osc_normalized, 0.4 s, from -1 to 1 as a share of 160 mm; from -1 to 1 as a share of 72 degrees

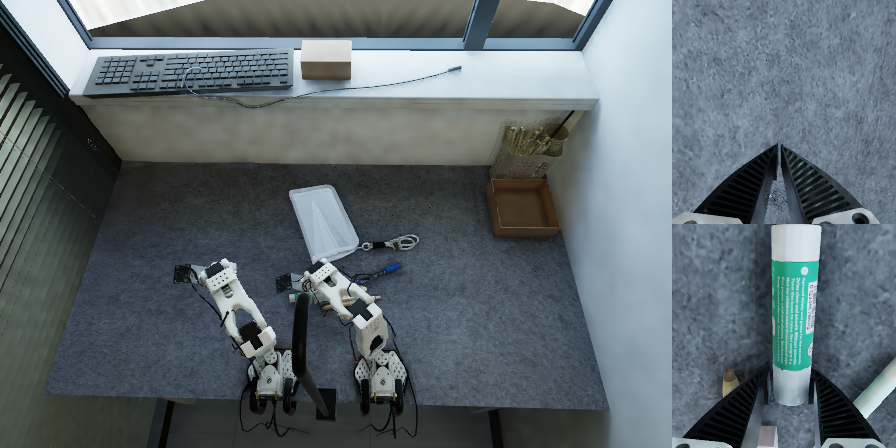R 164 18 16, 1 -2 -100, 98 22 1, 19. L 167 223 79, 21 12 -97, 98 1 21, 0. Camera -154 -37 927, 48 2 -88, 1 -100 -2

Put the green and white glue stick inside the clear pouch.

[-0.005, 0.000, 0.047, -0.012, 0.014, 0.000, 1.00, 0.004, 0.000, 0.000, 0.000, 0.000, 0.000, 1.00]
